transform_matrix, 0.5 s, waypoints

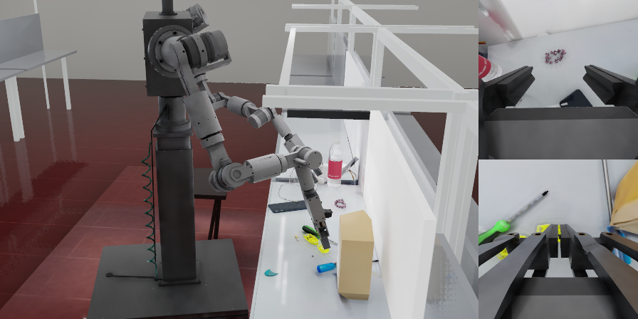R 550 -405 39, 31 -1 -95, 0 -100 1, 3. L 629 -5 113, 55 -26 -79, -43 -90 0, 74. Base. Camera 53 -1974 936, 12 93 -34, 99 -13 0
right matrix: 0.949 -0.002 0.314 0.550 0.000 -1.000 -0.006 -0.405 0.314 0.006 -0.949 0.039; gripper: 0.003
left matrix: 0.712 -0.433 0.553 0.629 -0.342 -0.901 -0.265 -0.005 0.613 -0.001 -0.790 0.113; gripper: 0.074
base: 0.000 0.000 0.000

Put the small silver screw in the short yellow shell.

right matrix: 0.950 -0.002 0.314 0.556 0.000 -1.000 -0.006 -0.405 0.314 0.006 -0.949 0.034; gripper: 0.018
left matrix: 0.712 -0.433 0.553 0.629 -0.343 -0.901 -0.265 -0.005 0.613 -0.001 -0.790 0.113
